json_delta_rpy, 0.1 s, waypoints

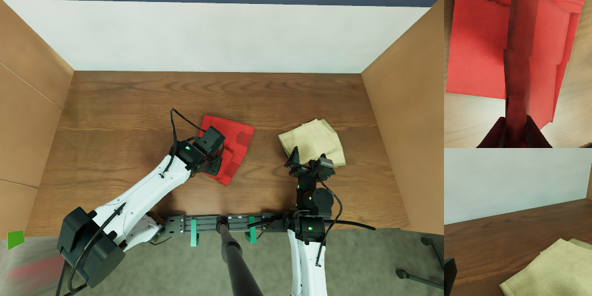R 234 -303 197, 96 -25 -10, -26 -96 -12, 99. L 218 42 133, 12 -21 -97, -38 -91 15, 12. Camera 65 30 785, 32 -4 -95, -3 -100 4

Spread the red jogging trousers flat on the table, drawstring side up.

{"right": {"position": {"x": 0.0, "y": 0.0, "z": 0.2}}, "left": {"position": {"x": 10.3, "y": -10.4, "z": 82.9}, "rotation": {"roll": -14.3, "pitch": 3.0, "yaw": 1.2}, "grip": 0.00}}
